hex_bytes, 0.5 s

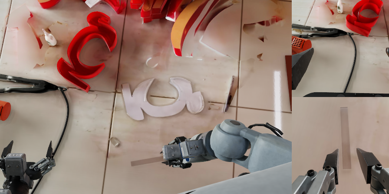R 55 1154 65, -52 85 -9, -17 0 99, 28. L -304 973 98, 0 58 81, 100 1 -1, 101. Camera 1202, 0 98 22, 100 0 0

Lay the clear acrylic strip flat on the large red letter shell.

7AA7E7910800800800BA2800800800800800800000
